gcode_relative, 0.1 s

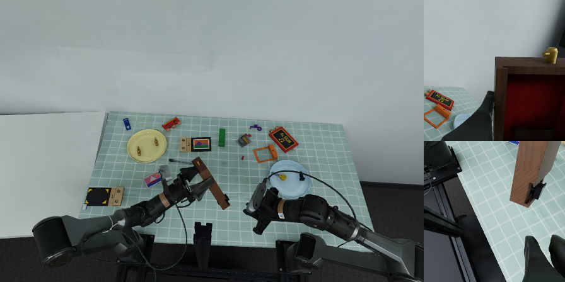R 88 -90 274, 23 58 -78, 90 -43 -5, 16. L 181 54 303, 56 -79 23, -75 -38 54, 86. Camera -141 30 1025, 53 1 -85, 6 -100 3

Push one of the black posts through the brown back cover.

T1 G91 G1 X-1.8 Y3.0 Z0.2 A1.4 B3.0 C-2.1 S10.9
T2 G91 G1 X0.0 Y0.0 Z0.0 A0.0 B0.0 C0.0 S73.9
